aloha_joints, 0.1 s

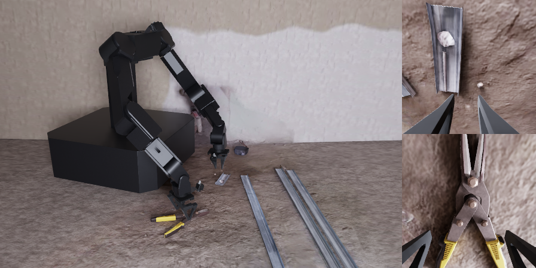R joints -38 40 82 -45 -42 29 29, 375 -375 42, 4 6 -100, 80 -60 0, 95. L joints 34 -11 -66 51 12 -40 -54, 390 75 55, 4 2 -100, -100 -5 -4, 31. Camera 904 -1604 878, -32 88 -34, 94 34 0
[0.599, -0.184, -1.144, 0.890, 0.217, -0.692, -0.946, 0.31, -0.656, 0.699, 1.436, -0.791, -0.742, 0.512, 0.511, 0.95]

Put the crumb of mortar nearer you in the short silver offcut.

[0.563, -0.202, -1.131, 0.890, 0.233, -0.681, -0.921, 0.31, -0.656, 0.699, 1.436, -0.791, -0.742, 0.512, 0.511, 0.97]
